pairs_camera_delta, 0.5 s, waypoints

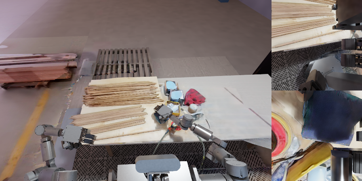R 248 244 1370, 14 62 77, 13 76 -64, 108, tips -58 -35 150, -97 -162 147, -68 -174 144, -6 -89 62. L -333 345 965, 10 65 76, 95 -29 13, 45, tips -57 82 129, -63 133 123, -41 159 128, -11 105 33. Camera 1239, -1 -67 -74

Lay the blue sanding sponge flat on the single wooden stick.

R: position x=-169 y=+57 z=-78 rotation rx=+6.5 ry=-6.8 rz=-7.5 grip=-15 thumb thumb_x=+0 thumb_y=+0 thumb_z=+0 middle middle_x=+0 middle_y=-1 middle_z=+0 | L: position x=+0 y=+0 z=+0 grip=+3 thumb thumb_x=+0 thumb_y=+1 thumb_z=-1 index index_x=+0 index_y=+0 index_z=+0 middle middle_x=+0 middle_y=-1 middle_z=+0 ring ring_x=+0 ring_y=+0 ring_z=+0
